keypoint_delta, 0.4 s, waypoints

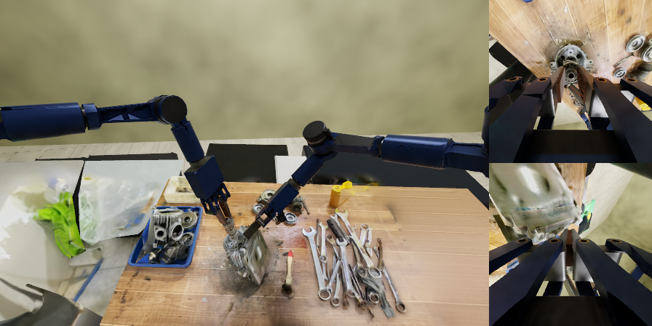R 6 572 403, -69 57 -45, -5 -65 -76, 0. L -65 534 433, 30 94 -16, 46 0 89, 18. Base. Camera 734, -1 62 79, 100 1 0

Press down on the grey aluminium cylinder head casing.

R500503499 L500500500492500484508500516 B500500500
